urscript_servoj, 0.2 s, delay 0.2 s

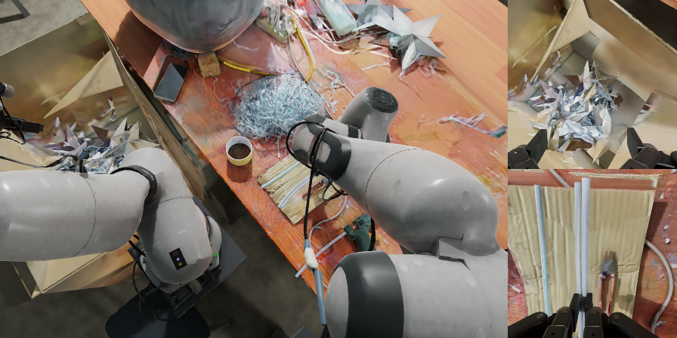R joints 39 22 4 -126 13 142 33, 378 145 73, -17 6 -98, -5 -100 -6, 12. L joints -14 -27 127 -129 0 150 81, -154 774 118, 31 21 -93, 57 -82 1, 89. Camera 35 28 966, 22 25 -94, 75 -66 0
servoj([0.6762, 0.3803, 0.0619, -2.1941, 0.2188, 2.4763, 0.5818]) # right
rq_move(222) # right
servoj([-0.2525, -0.4790, 2.2199, -2.2554, 0.0074, 2.6148, 1.4102]) # left
rq_move(0) # left

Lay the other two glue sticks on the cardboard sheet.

servoj([0.6970, 0.4513, 0.0630, -2.1431, 0.2278, 2.5077, 0.6407]) # right
rq_move(255) # right
rq_move(1) # left
